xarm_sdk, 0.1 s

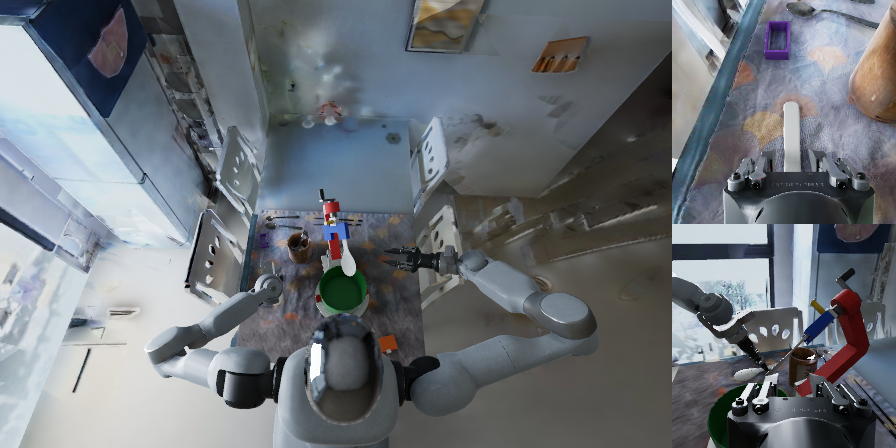R 435 -162 304, 24 91 -34, 97 -26 0, 38. L 454 281 14, 48 12 -87, 23 -97 -1, 41. Camera -87 26 1425, 50 -1 -87, 3 -100 2
right.set_servo_cartesian([435.0, -161.8, 304.3, -179.3, -70.2, 74.5])
right.set_gripper_position(314)
left.set_servo_cartesian([454.2, 281.0, 13.8, -179.5, -29.9, 13.2])
left.set_gripper_position(342)

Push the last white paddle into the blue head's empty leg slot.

right.set_servo_cartesian([435.0, -161.7, 304.5, -179.3, -70.3, 74.4])
right.set_gripper_position(322)
left.set_servo_cartesian([453.5, 280.2, 8.9, -179.9, -29.8, 13.5])
left.set_gripper_position(304)
